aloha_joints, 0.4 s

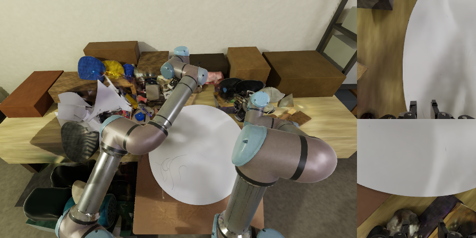R joints 70 -74 108 -157 -78 31, 691 -356 516, 57 0 -82, 60 68 42, 40. L joints 59 -36 22 -77 -93 -124, 768 -21 576, -1 -5 -100, -100 -6 1, 20. Camera -117 -4 1304, 70 2 -72, 0 -100 -3
[1.030, -0.633, 0.388, -1.340, -1.627, -2.164, 0.23, 1.226, -1.291, 1.887, -2.744, -1.370, 0.547, 0.46]

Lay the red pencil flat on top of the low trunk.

[1.064, -0.798, 0.561, -1.346, -1.628, -2.129, 0.24, 1.172, -1.443, 1.906, -2.608, -1.338, 0.503, 1.00]
